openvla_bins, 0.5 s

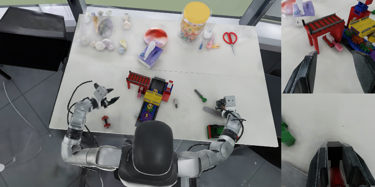R 431 48 1036, -7 -48 87, 100 -7 4, 17. L -124 2 903, 73 -37 58, 61 73 -30, 45. Camera 993, 2 -39 -92

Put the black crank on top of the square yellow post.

128 125 120 128 128 128 6 128 128 128 128 128 128 137
